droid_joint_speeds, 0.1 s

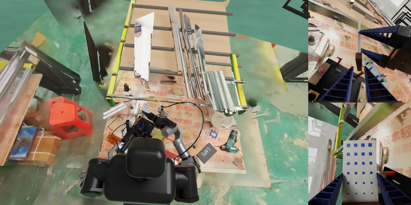R joints -21 -19 23 -99 -47 39 -49, 471 26 177, 64 65 -41, 1 -54 -84, 71. L joints 8 21 -31 -122 -12 29 34, 388 53 172, 86 -38 -33, -17 -84 52, 26. Camera 10 -49 1379, 42 1 -91, 5 -100 1

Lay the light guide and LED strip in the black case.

[0.00, 0.00, 0.00, 0.00, 0.00, 0.00, 0.00, 0.43, 0.06, 0.02, -0.01, -0.07, -0.01, 0.01, 0.00, 0.75]
